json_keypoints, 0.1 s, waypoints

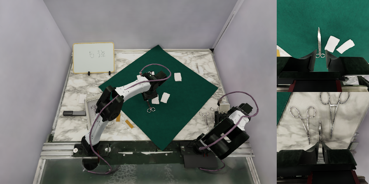R 122 -438 24, 31 2 -95, 0 -100 -2, 14. L 309 -35 54, 32 7 -94, 31 -95 4, 36. Camera -154 41 950, 49 -1 -87, -2 -100 0
{"right": {"points": [85.4, -440.5, 138.7, 122.1, -421.1, 24.8, 122.0, -455.6, 24.1]}, "left": {"points": [269.9, -42.8, 167.3, 317.4, -61.3, 55.2, 300.1, -8.0, 53.1]}}

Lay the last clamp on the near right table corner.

{"right": {"points": [88.1, -442.1, 138.7, 127.9, -430.2, 25.7, 128.1, -450.2, 25.5]}, "left": {"points": [264.6, -40.1, 156.5, 311.2, -53.4, 43.1, 294.1, 0.3, 43.8]}}
